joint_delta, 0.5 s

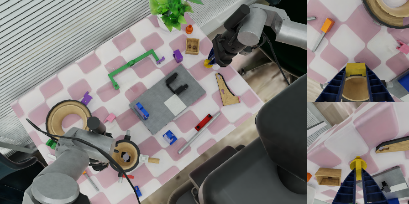R joints -29 -54 34 -93 -64 66 58, 380 -234 44, 13 23 -96, -86 50 1, 11. L joints 77 151 45 -108 95 34 -6, 315 292 85, 0 0 -100, 70 -71 0, 38. Camera 153 208 1120, 20 -15 -97, -59 -81 0

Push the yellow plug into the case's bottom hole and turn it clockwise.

R579417399383359448403489 L460398552502726659657462
